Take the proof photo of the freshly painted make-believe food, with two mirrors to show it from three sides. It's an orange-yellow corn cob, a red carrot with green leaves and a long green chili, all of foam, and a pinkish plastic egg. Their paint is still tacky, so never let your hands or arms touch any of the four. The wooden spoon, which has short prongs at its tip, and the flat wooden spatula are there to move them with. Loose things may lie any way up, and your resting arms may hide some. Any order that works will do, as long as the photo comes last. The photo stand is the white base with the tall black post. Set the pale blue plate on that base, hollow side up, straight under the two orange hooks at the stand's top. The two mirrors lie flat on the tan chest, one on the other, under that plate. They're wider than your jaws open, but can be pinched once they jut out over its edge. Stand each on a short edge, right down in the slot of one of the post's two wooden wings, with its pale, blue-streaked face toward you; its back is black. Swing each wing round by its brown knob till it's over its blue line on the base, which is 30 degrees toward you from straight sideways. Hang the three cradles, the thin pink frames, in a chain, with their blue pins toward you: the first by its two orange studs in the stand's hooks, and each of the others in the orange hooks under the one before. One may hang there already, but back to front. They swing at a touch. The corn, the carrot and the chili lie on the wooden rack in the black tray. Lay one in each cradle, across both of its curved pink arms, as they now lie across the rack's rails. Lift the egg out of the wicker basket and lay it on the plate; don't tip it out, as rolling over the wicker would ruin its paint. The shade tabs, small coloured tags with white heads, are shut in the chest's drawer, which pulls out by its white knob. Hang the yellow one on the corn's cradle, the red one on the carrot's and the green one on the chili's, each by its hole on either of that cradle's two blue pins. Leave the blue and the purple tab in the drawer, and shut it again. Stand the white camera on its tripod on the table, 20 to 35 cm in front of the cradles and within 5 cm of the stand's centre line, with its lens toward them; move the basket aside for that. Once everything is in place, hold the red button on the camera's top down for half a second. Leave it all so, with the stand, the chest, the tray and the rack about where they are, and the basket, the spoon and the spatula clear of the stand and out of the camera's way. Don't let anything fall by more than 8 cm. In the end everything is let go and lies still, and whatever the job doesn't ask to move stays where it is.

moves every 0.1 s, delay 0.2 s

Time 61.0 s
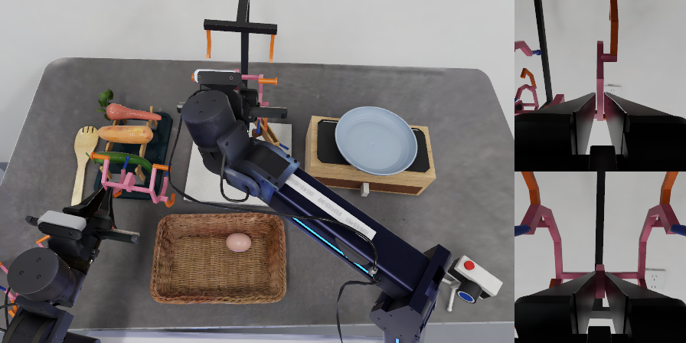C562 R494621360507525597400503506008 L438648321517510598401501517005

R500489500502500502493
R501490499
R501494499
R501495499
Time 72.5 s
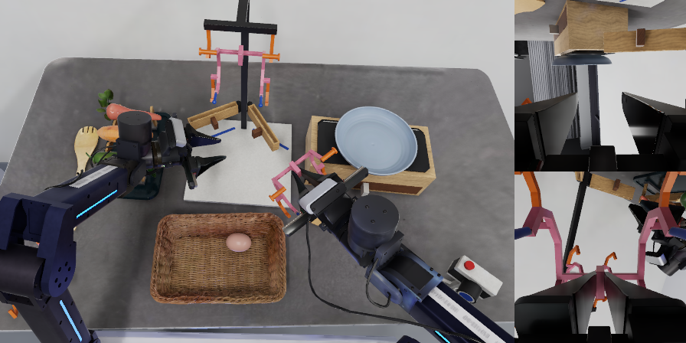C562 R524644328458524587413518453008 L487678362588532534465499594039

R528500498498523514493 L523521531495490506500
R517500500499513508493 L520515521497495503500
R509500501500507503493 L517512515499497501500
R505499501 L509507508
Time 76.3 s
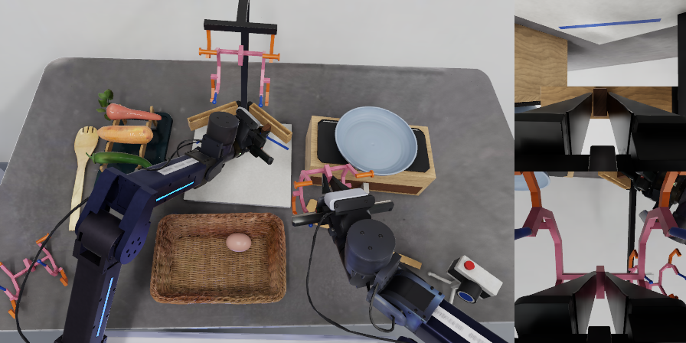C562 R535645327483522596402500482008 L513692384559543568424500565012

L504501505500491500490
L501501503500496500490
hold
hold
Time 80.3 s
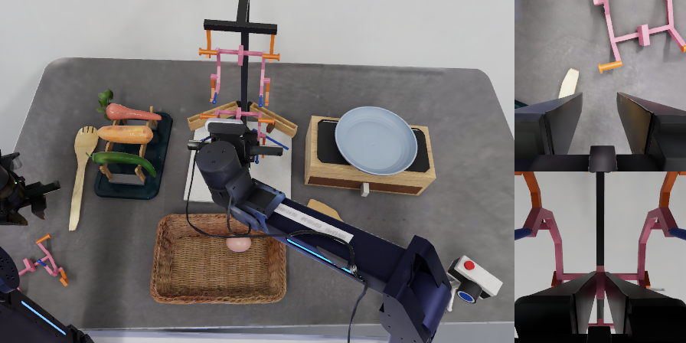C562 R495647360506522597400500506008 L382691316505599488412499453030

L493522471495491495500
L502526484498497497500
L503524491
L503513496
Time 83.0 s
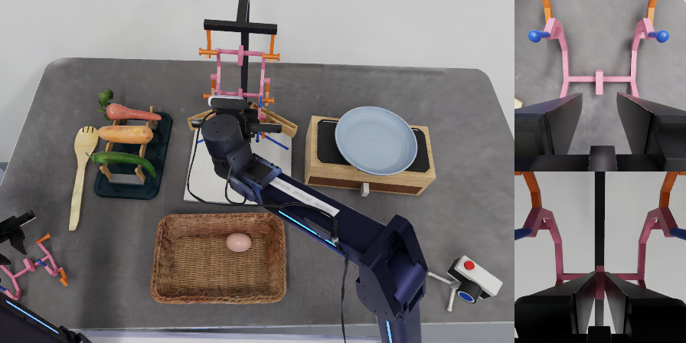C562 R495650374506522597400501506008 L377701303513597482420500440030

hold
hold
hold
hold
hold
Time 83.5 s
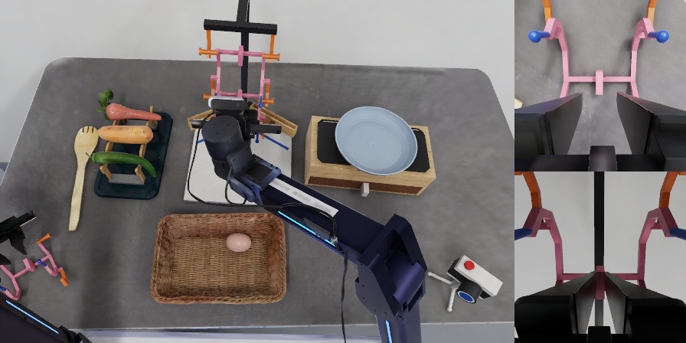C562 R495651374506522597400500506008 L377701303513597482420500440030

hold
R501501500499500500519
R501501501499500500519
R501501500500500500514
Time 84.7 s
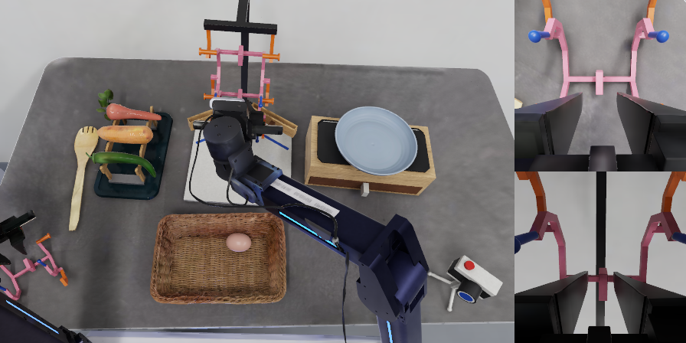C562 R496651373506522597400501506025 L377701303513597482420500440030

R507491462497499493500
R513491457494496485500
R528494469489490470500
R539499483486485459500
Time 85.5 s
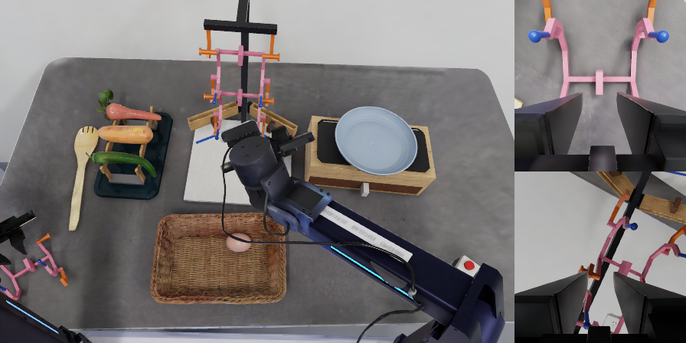C562 R514646353500543590419552475025 L377701303513597482420500440030

R568521494480472465500
R566522493481471469500
R565523492482471474500
R564523492483470478500
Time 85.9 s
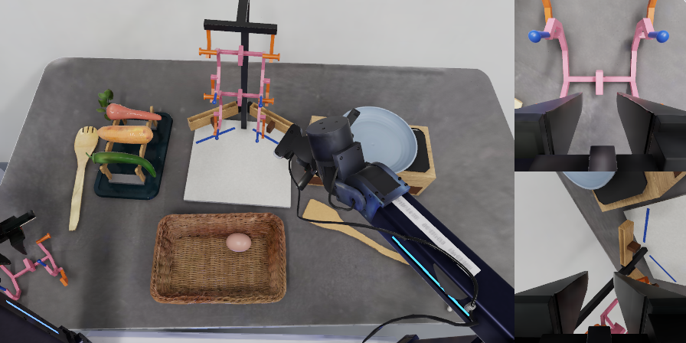C562 R541652351498565576460569440025 L377701303513597482420500440030

R563524491485468482500
R562523490487466484500
R560523490489464487500
R558524489490462490500
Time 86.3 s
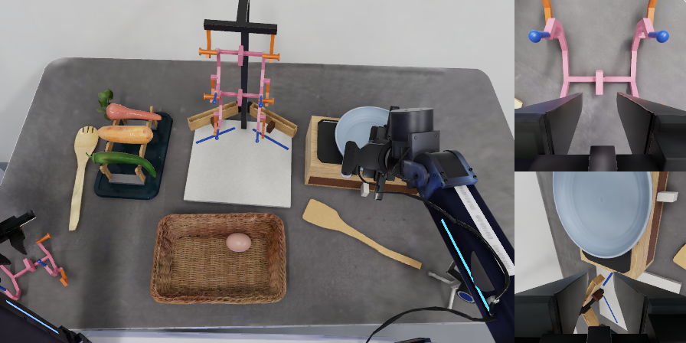C562 R568660349492580560500560420025 L377701303513597482420500440030

R546526490492465493500
R534528492494469496500
R513526498496479499500
R500524503498489500500
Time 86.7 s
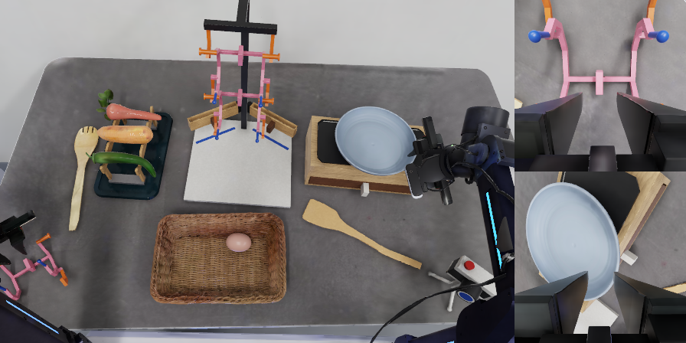C562 R590670347480587545537549421025 L377701303513597482420500440030

R492514503500495501500
R495506501
R496501498
R496501497
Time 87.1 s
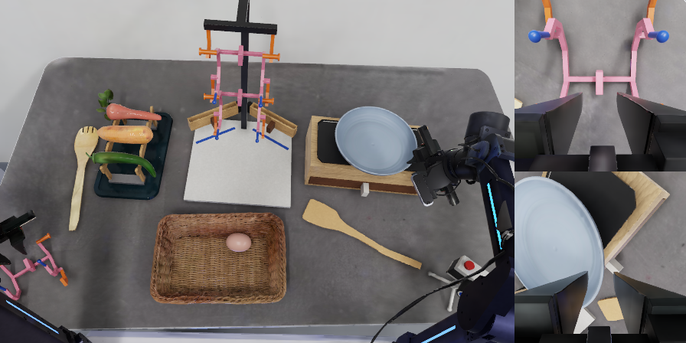C562 R590676348477588543545548425025 L377701303513597482420500440030

R496501497
R496501497
R497501497
R498500498
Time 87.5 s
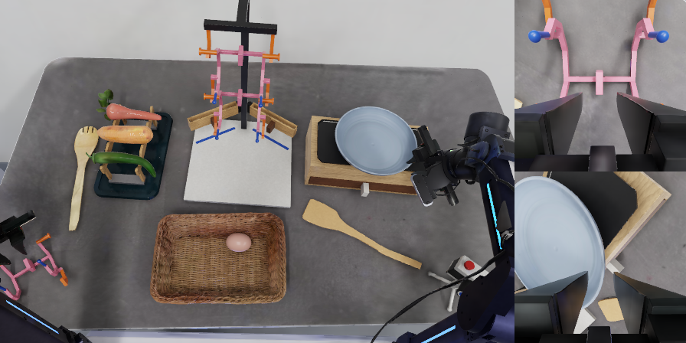C562 R590676348477587543545549425025 L377701303513597482420500440030

hold
hold
hold
hold
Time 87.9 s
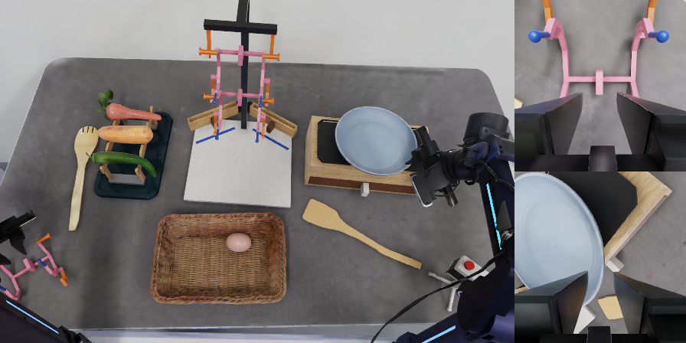C562 R590676348476588542545548425025 L377701303513597482420500440030

R498505503
R496511506
R495516508
R496518510
R498518510
R498518509
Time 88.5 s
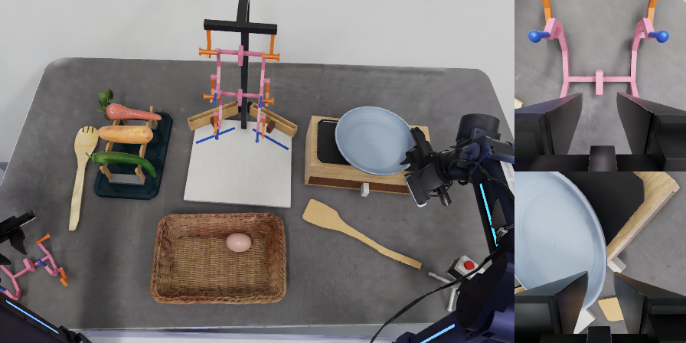C562 R587680350475587542545549426025 L377701303513597482420500440030

R500512505
R502506503
R503503501
R503503501
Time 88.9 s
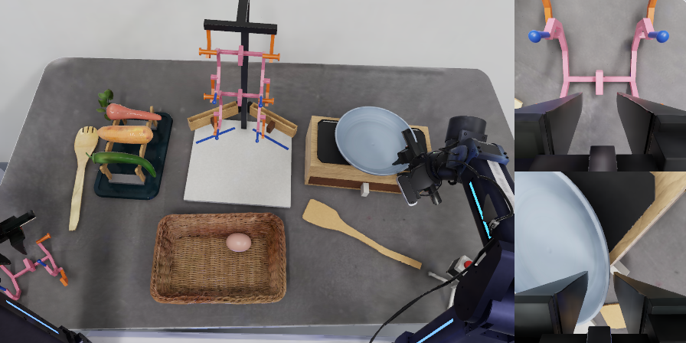C562 R586684352474587542545549426025 L377701303513597482420500440030

R503503501499502500474
R503503501499502500474
R502502501499501500487
R502501500500500499494
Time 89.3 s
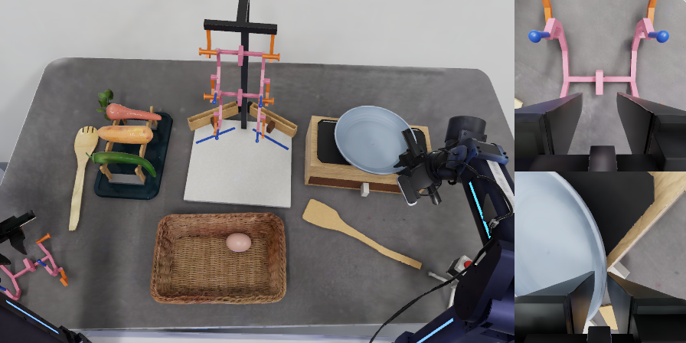C562 R586685352475587541544549425007 L377701303513597482420500440030

R502500500500500499494
R501500500500500499494
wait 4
R499489497
R497479494499498499494
R483476479498494498494
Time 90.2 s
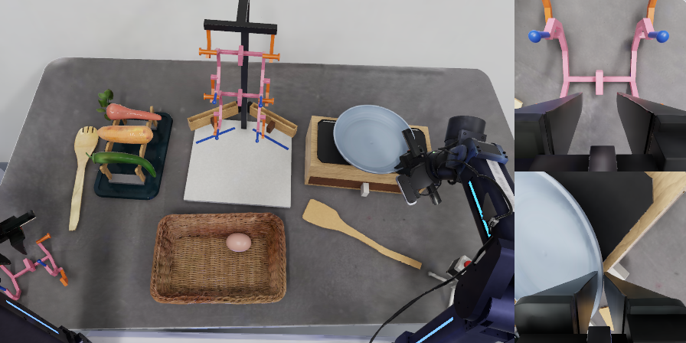C562 R587684352476588541545548424007 L377701303513597482420500440030

R470480466498489497494
R461486452497486497494
R459489447496485497494
R457490447496486498494
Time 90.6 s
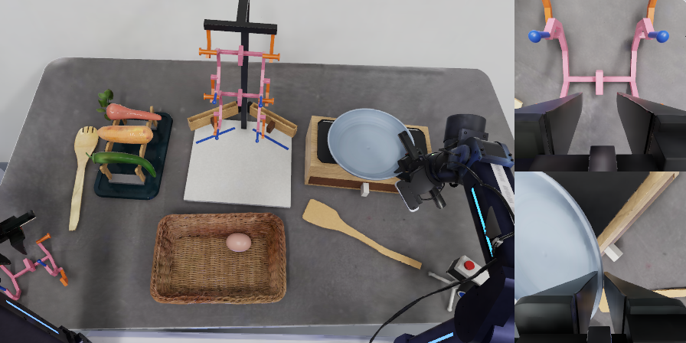C562 R581677343478590537553543427007 L377701303513597482420500440030

R455491449495486501494
R450493452494487505494
R446495454494489508494
R437497467492492513494
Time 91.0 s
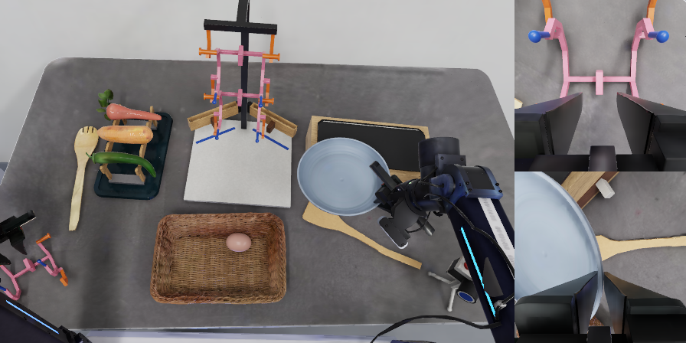C562 R565674324475593527568537436007 L377701303513597482420500440030

R430498479491495517494
R430505503492498517494
R432510520494500515494
R443520537499501511494
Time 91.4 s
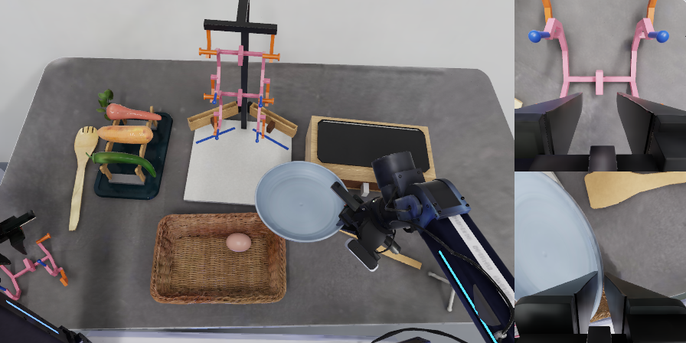C562 R539675313460591513570540441007 L377701303513597482420500440030

R451525544503501508494
R464532549506500504494
R473536552509500501494
R484536548510499498494
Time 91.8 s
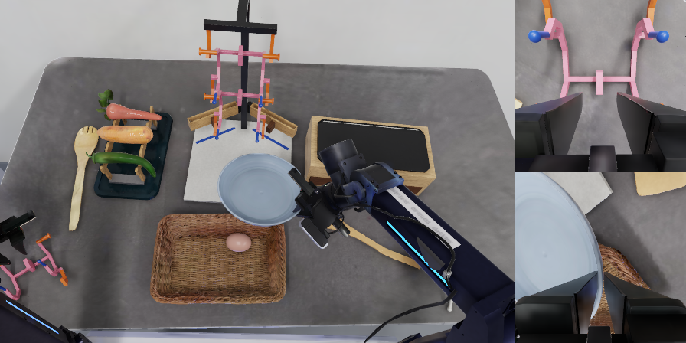C562 R522687328455588513567543440007 L377701303513597482420500440030

R490534543511499497494
R493525532509498498494
R494518525508498499494
R495507515505498500494
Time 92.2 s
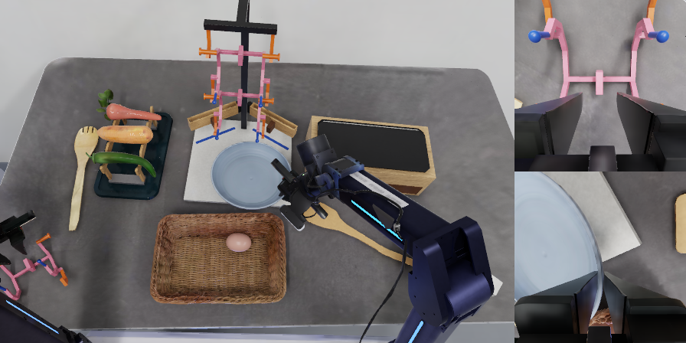C562 R520702343461589522570545445007 L377701303513597482420500440030

R496500508503499501494
R495496503
R495497502501499503494
R495497502501499503494
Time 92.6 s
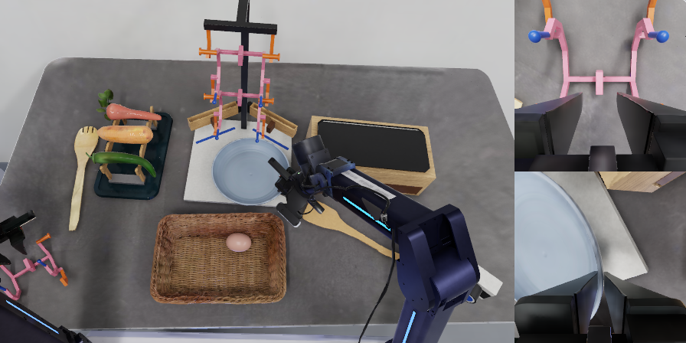C562 R520705347463589525572545447007 L377701303513597482420500440030

R495497501501499503494
R496497500
R497498499
R498499499
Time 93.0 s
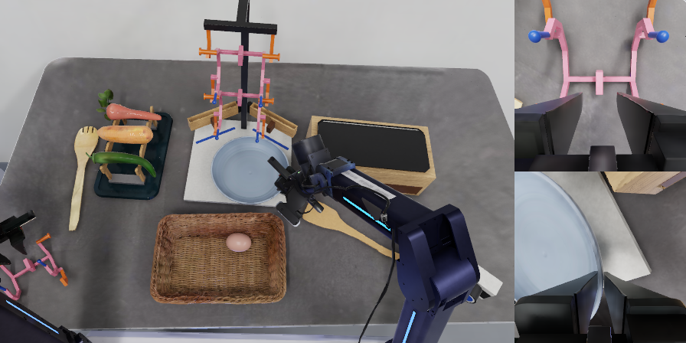C562 R519704347461588526571547448007 L377701303513597482420500440030

hold
hold
hold
hold
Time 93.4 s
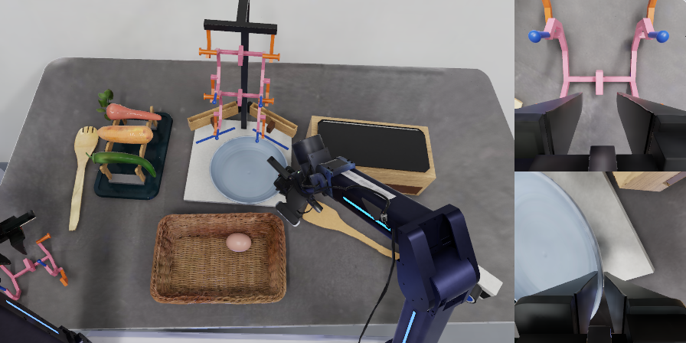C562 R519704347460588526571547448007 L377701303513597482420500440030

R494503508
R488506516
R486510519
R488512516
R492512510
R496513506
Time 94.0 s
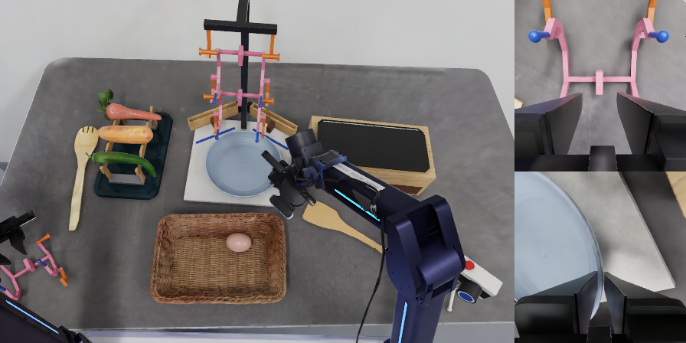C562 R515706353460588526571548449007 L377701303513597482420500440030

R498509503
R499505502
R500501502
R500502501
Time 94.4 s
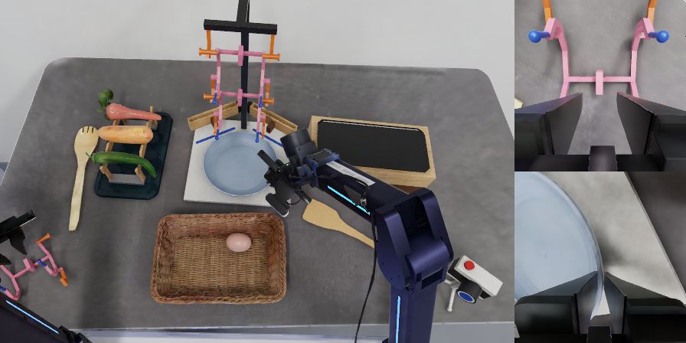C562 R513709354460588526571548448007 L377701303513597482420500440030

R500502501
R500502501
hold
hold
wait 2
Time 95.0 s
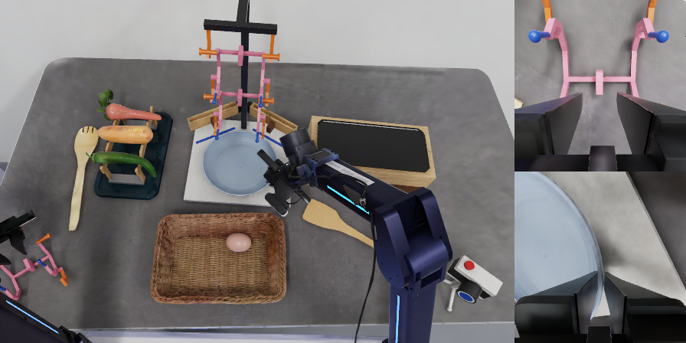C562 R513709355460588526571548448007 L377701303513597482420500440030

R501501500500500500518
R501501500500500500518
R500501499500500500513
R501501498
R501501499
hold
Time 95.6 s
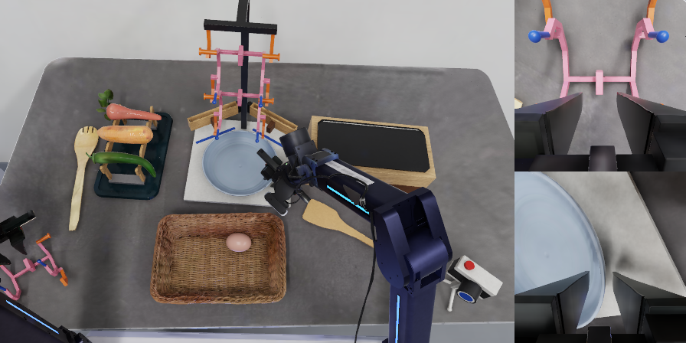C562 R513709355460588527571548448023 L377701303513597482420500440030

hold
R505492496 L501507499
R509483493 L502514498
R516477490 L502519497
R520478487 L501520498
R531482483500501500540 L501520498
R538484481500502500540 L501520499
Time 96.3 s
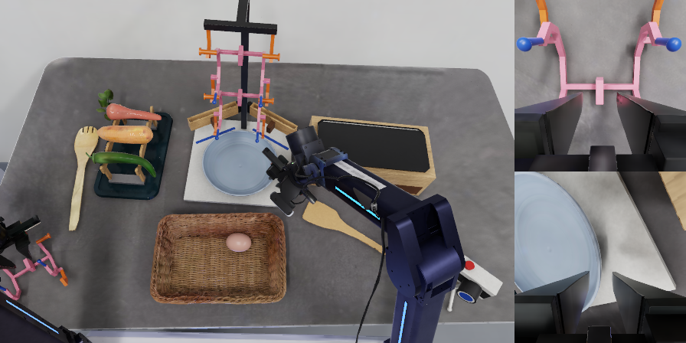C562 R517703352460588527570548448023 L378706302514597482420500440030

R545476496502511501540 L500513500
R546468510504518502530 L499505501
R550464515505525501518
R555465512504529500506
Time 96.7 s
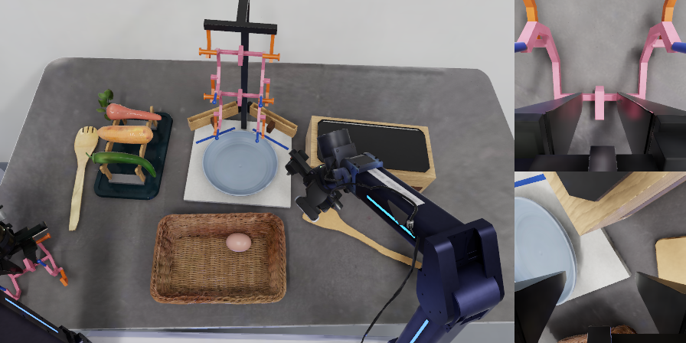C562 R534694350463587534563550440081 L379712301514597482420500440030

R560471509499535498500 L499501500500500500470
R563477508495539496500 L499501500500500500470
R561483513492541498500 L500501500499500500484
R559488518492542500500 L500501500500500500493
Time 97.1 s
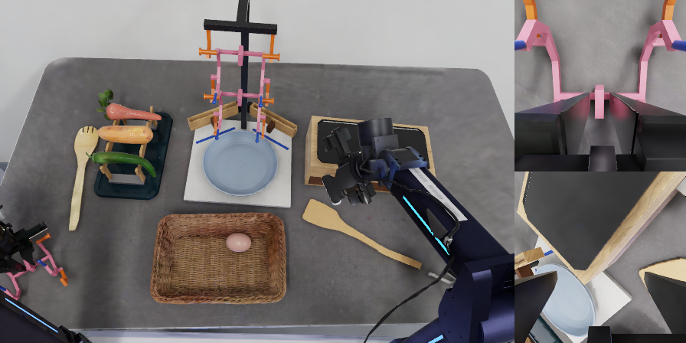C562 R556683354483587546535549420086 L379712301514597482420500440007

R546503517493533502500 L499501500500500500493
R534515514494525502500 L499500500500500500493
R517520508497513502500
R507520504499506501500
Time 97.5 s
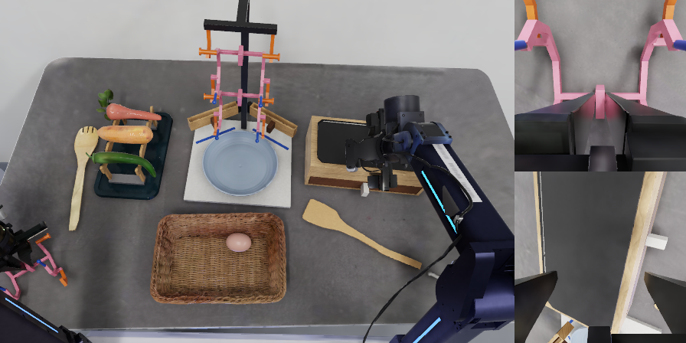C562 R574683361502591541497541409086 L379712301514597482420500440007

R501510503
R501503503
R501498502
R501499502
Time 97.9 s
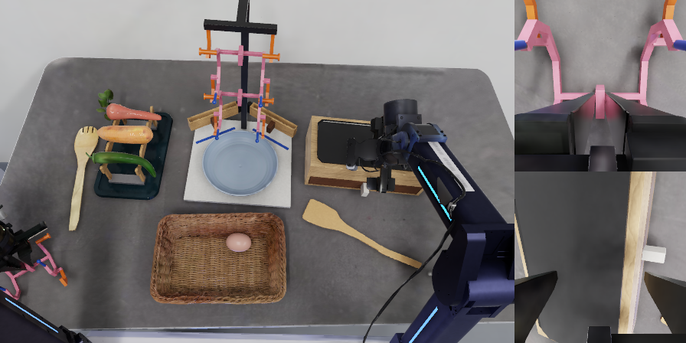C562 R575688361503592539492539408086 L379712301514597482420500440007

R501499502
R500498502
hold
hold
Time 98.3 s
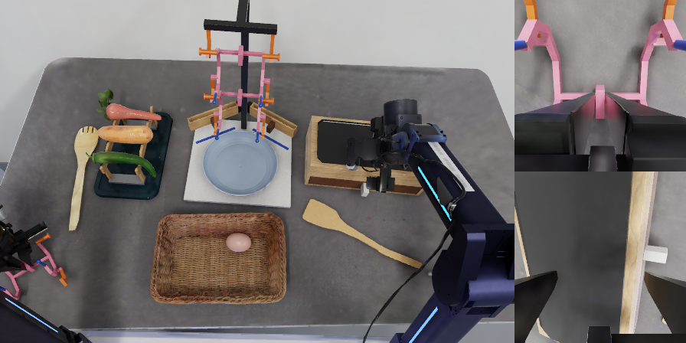C562 R575688361503592540492540409086 L379712301514597482420500440007

hold
L500487500
L501474500
L507460505502501503493
L514455510505503505493
L530461526513508511493
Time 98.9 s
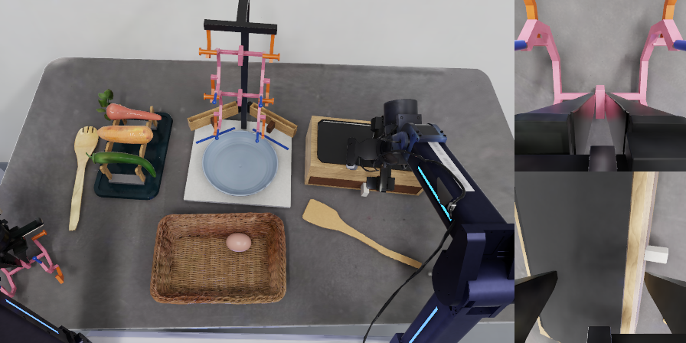C562 R575688361503592540492540409086 L378705302511598484419500441007

L541468539520511517493
L549474547527514519493
L547475548531514519493
L548475547533514518493
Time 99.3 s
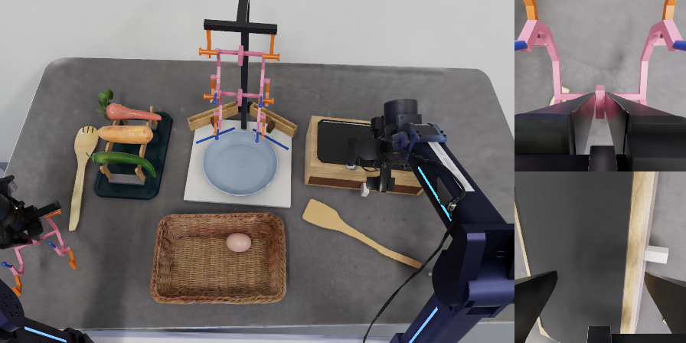C562 R575688361503592540492540409086 L391693313496600502412497453007

L549474548535515517493
L551473547536514514493
L552471546536513512493
L555470543534511509493
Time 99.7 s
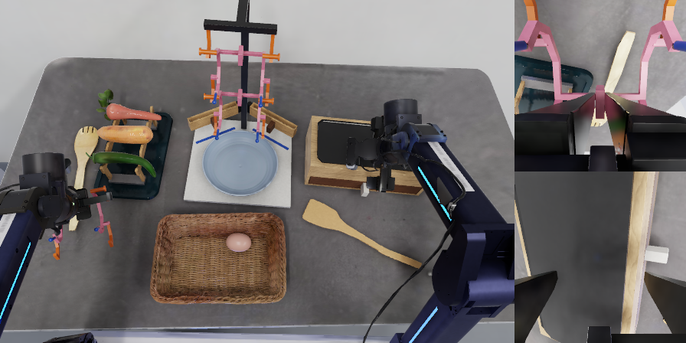C562 R575688361503592540492540409086 L411685329481588544404492474007

L557470541532509506493
L560473535529508503493
L562475531527507501493
L566478524524506498493
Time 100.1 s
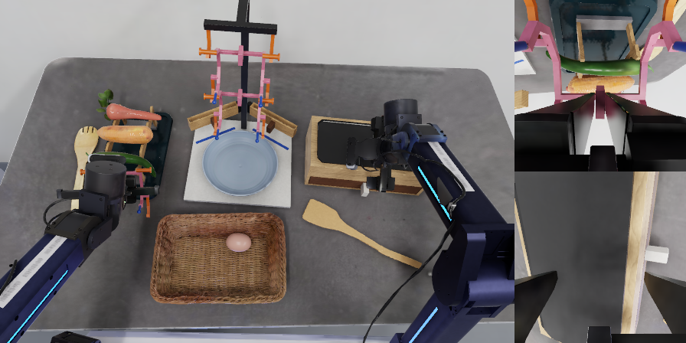C562 R575688361503592540492540409086 L437677344485559579401488491007

L568481519522505496493
L568486512519504494493
L569488508517504492493
L568493502515504491493
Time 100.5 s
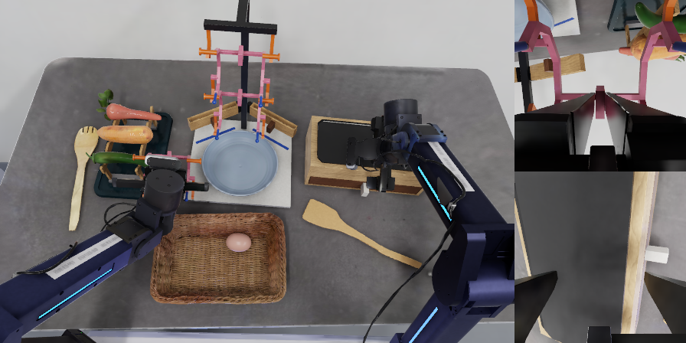C562 R575688361503592540492540409086 L464675351495540592401489500007

L566497497513504491493
L552498505510503492493
L538496515508501492493
L519494524505499494493
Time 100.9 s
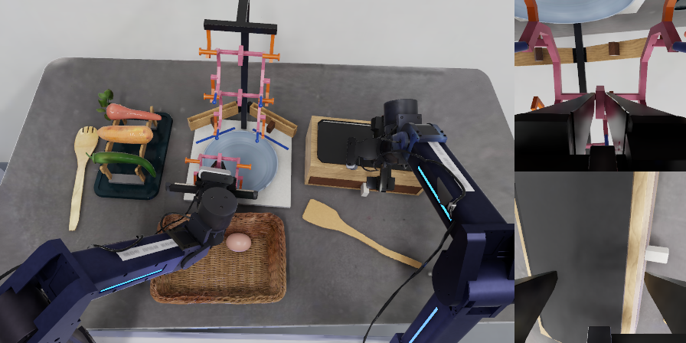C562 R575688361503592540492540409086 L490677350506528596400495508007

L506493526503499496493
L501494516502499497493
L501495506
L502496501
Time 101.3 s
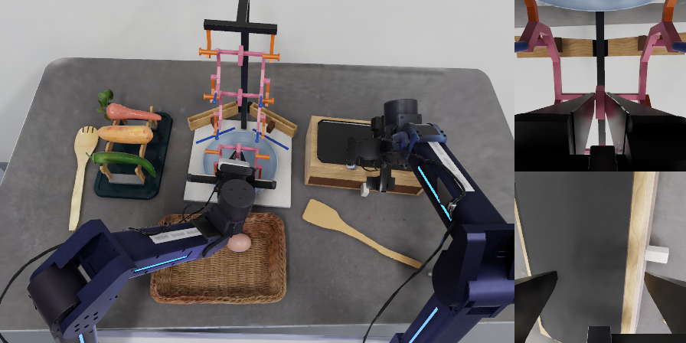C562 R575688361503592540492540409086 L494677359506524597400499506007

L502495501
L501495500
L501495500
L501495500
L500496500
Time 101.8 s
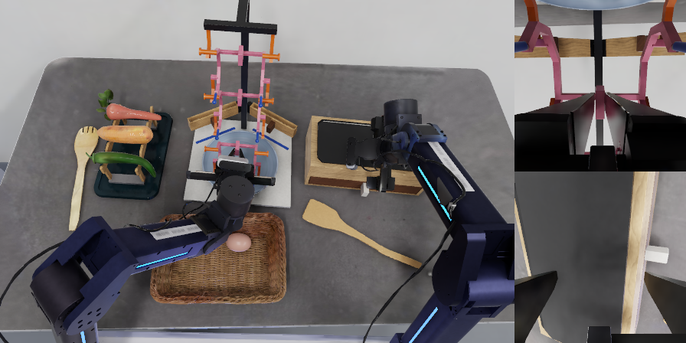C562 R575688361503592540492540409086 L494677359506524597400499506007

L500497500
hold
hold
hold
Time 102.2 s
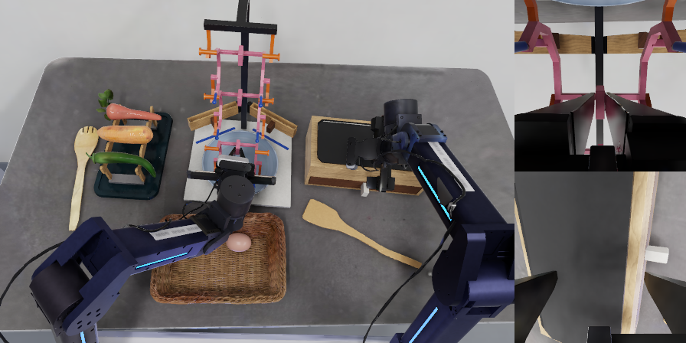C562 R575688361503592540492540409086 L495676359506523597400500506008

hold
L500500509
L500499517499501499493
L501501520
L501504520
L502506519
